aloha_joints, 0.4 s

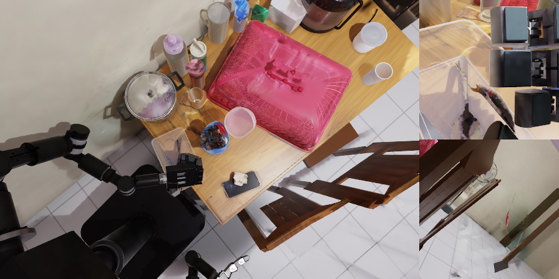R joints 96 -74 -122 -49 87 -127 -9, 342 -470 185, 93 -1 -36, 2 100 1, 114, tips -112 -40 144, -161 -174 131, -136 -195 131, -110 -215 123. L joints -111 -74 -26 83 -135 39 -33, 441 35 70, 22 57 -79, 97 -16 16, 0, tips -108 77 121, -91 86 100, -55 88 99, -34 108 98. Camera 507 -60 1286, 8 8 -99, 69 -72 0
[-1.929, -1.291, -0.451, 1.454, -2.350, 0.685, -0.580, 0.00, -0.108, 0.077, 0.121, -0.091, 0.086, 0.100, -0.055, 0.088, 0.099, -0.034, 0.108, 0.098, 1.674, -1.288, -2.134, -0.859, 1.524, -2.215, -0.154, 1.00, -0.112, -0.040, 0.144, -0.161, -0.174, 0.131, -0.136, -0.195, 0.131, -0.110, -0.215, 0.123]

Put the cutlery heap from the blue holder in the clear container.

[-1.928, -1.299, -0.450, 1.423, -2.343, 0.659, -0.586, 0.00, -0.108, 0.077, 0.121, -0.091, 0.087, 0.100, -0.055, 0.088, 0.099, -0.034, 0.108, 0.099, 1.674, -1.288, -2.134, -0.859, 1.524, -2.215, -0.154, 1.00, -0.112, -0.040, 0.144, -0.161, -0.173, 0.131, -0.136, -0.195, 0.131, -0.109, -0.214, 0.123]
